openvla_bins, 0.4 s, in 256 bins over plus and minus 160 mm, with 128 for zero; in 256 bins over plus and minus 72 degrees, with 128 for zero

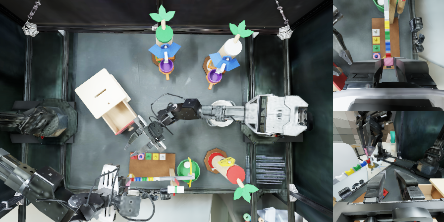R -128 142 650, -77 64 -6, -64 -77 3, 24. L -125 232 594, 41 10 91, -7 99 -8, 13. Camera 852, 3 -6 -100

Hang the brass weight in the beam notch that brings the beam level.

128 128 128 128 128 128 88 136 128 129 128 128 128 0
